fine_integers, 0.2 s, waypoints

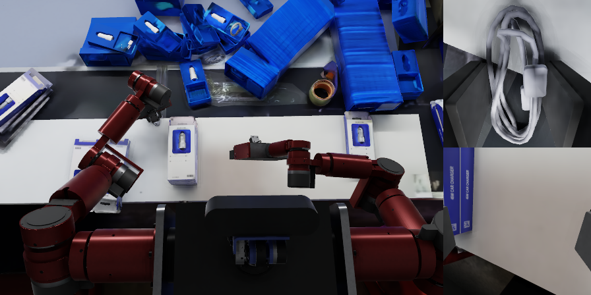R 317 -13 118, 16 47 -87, 9 -88 -46, 78. L 502 311 14, 0 0 -100, -41 91 0, 33. Camera -16 48 1285, 29 1 -96, -1 -100 -1
31717,-1328,11839,-26393,-718,-2423,7778,50215,31105,1371,6551,-30691,-17,3316

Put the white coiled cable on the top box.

31706,-1314,11835,-26397,-733,-2432,7775,50206,31112,1356,6553,-30690,-15,2514
